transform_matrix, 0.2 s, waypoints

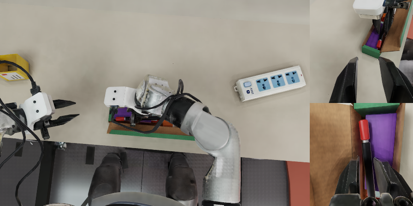R 243 57 39, -26 26 -93, 96 5 -26, 16. L 227 193 137, 38 -73 -57, -89 -46 0, 25. Camera 132 -12 852, 19 3 -98, 14 -99 0
right matrix: 0.016 0.964 -0.265 0.243 0.965 0.055 0.258 0.057 0.263 -0.260 -0.929 0.039; gripper: 0.016
left matrix: 0.258 -0.887 0.384 0.227 -0.503 -0.462 -0.730 0.193 0.825 -0.005 -0.565 0.137; gripper: 0.025

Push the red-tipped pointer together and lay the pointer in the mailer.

right matrix: 0.015 0.964 -0.265 0.247 0.966 0.055 0.252 0.036 0.258 -0.260 -0.931 0.040
left matrix: 0.180 -0.952 0.246 0.233 -0.541 -0.305 -0.784 0.177 0.822 0.009 -0.570 0.098; gripper: 0.050
